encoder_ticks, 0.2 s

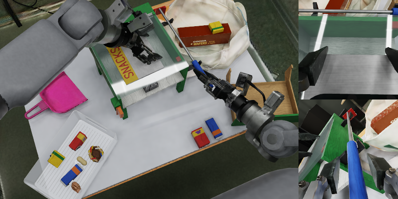R joints -23 9 -66 117 115 46 -8, 460 -255 139, 93 30 -21, 7 -71 -70, 43. L joints -33 -76 79 -69 -71 25 35, 567 -149 184, 6 -63 -77, -100 -10 0, 83. Camera 107 48 979, 36 -14 -92, -37 -93 0
1790,2151,1296,3376,3360,2576,1959,43,1671,1182,2949,1262,1237,2331,2445,83

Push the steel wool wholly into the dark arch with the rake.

1783,2152,1303,3374,3359,2576,1960,0,1656,1215,2979,1232,1233,2316,2448,84
